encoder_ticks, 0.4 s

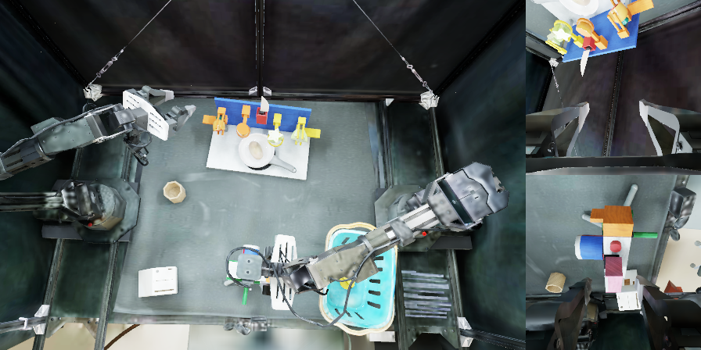R joints 27 5 -1 -15 63 36, -174 -27 227, 3 45 -89, -100 7 0, 45. L joints 25 -34 29 25 45 139, 207 182 341, 58 -57 -58, 61 78 -15, 61. Camera -192 -20 1043, 30 0 -95, 3 -100 1
2354,2103,2033,1873,2761,2459,45,2332,1661,2383,2329,2555,3631,61

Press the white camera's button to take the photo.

2361,2105,2033,1875,2765,2461,46,2335,1663,2380,2328,2554,3631,62
